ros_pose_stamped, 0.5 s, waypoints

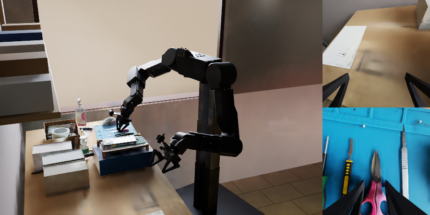R 447 -319 16, 41 -5 -91, -13 -99 0, 35. L 582 337 113, 85 11 -51, 3 -99 -17, 99. Base. Camera 1262 1416 853, -51 -79 -34, -84 54 0
right_pose: {position: {x: 0.4470, y: -0.3186, z: 0.0159}, orientation: {x: 0.975, y: -0.063, z: 0.212, w: 0.013}}
right_gripper: {position: 0.0352}
left_pose: {position: {x: 0.5825, y: 0.3373, z: 0.1130}, orientation: {x: -0.869, y: 0.028, z: -0.488, w: 0.081}}
left_gripper: {position: 0.0989}
base: {forward: 0.0000, left: 0.0000, turn_left: 0.000}

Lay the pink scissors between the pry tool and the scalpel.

right_pose: {position: {x: 0.4490, y: -0.3131, z: 0.0502}, orientation: {x: 0.977, y: -0.070, z: 0.202, w: 0.012}}
right_gripper: {position: 0.0386}
left_pose: {position: {x: 0.5826, y: 0.3371, z: 0.1128}, orientation: {x: -0.869, y: 0.028, z: -0.487, w: 0.080}}
